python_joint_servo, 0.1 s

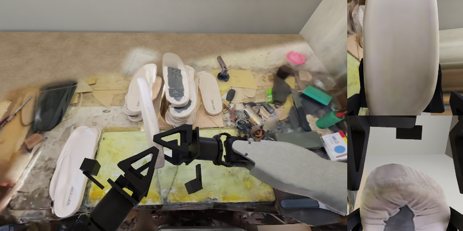R joints -29 -30 74 95 60 24 -25, 393 190 218, 2 98 18, -2 -18 98, 79. L joints -43 13 10 -128 94 33 5, 354 198 225, 82 -56 -10, 1 -17 99, 89. Camera 250 156 585, 52 -2 -85, -1 -100 1
right.servo_j([-0.512, -0.529, 1.294, 1.651, 1.048, 0.416, -0.437])
right.gripper.move(0.079)
left.servo_j([-0.751, 0.227, 0.167, -2.229, 1.632, 0.584, 0.083])
left.gripper.move(0.089)

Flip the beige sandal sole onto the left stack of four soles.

right.gripper.move(0.038)
left.servo_j([-0.729, 0.226, 0.156, -2.220, 1.632, 0.580, 0.070])
left.gripper.move(0.090)
